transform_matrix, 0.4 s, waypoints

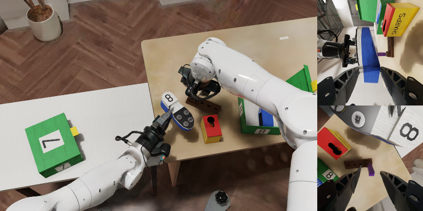R 583 -139 140, 20 2 -98, 60 79 14, 49. L 512 -45 132, 72 -69 -3, 0 5 -100, 50. Camera 41 62 1051, 48 -6 -88, -13 -99 0
right matrix: -0.773 0.601 0.203 0.583 0.618 0.786 0.024 -0.139 -0.145 0.144 -0.979 0.140; gripper: 0.049
left matrix: -0.691 0.005 0.723 0.512 -0.722 0.046 -0.690 -0.045 -0.036 -0.999 -0.028 0.132; gripper: 0.050

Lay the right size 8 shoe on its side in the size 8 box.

right matrix: -0.841 0.503 0.201 0.521 0.539 0.741 0.400 -0.127 0.052 0.445 -0.894 0.176; gripper: 0.050
left matrix: -0.733 -0.157 0.662 0.476 -0.629 -0.214 -0.747 -0.040 0.259 -0.964 0.058 0.155; gripper: 0.009
